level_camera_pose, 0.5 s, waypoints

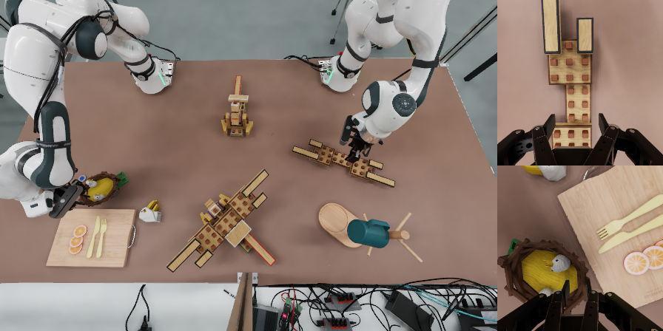R -713 842 156, 0 100 2, -41 2 -91, 32. L 441 847 366, -1 100 0, 38 0 93, 73. Camera 939, -2 94 34, 100 2 0
R322710289500600502459502409032 L610712341499600500538500593073

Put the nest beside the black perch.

R320714286500600500459500409032
